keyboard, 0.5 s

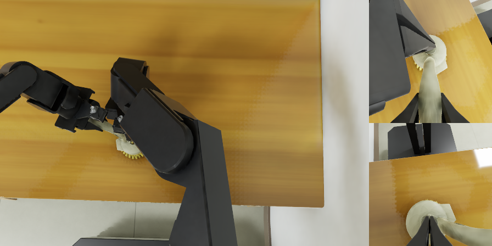R -134 928 212, -10 74 -66, -99 1 16, 2. L -201 905 235, 52 83 -21, -38 1 -92, 22. Camera 1019, 0 97 25, 100 0 0

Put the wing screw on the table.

R> d38 f1 s15 e16 l1 x2 L> a2 r1 s1 x22
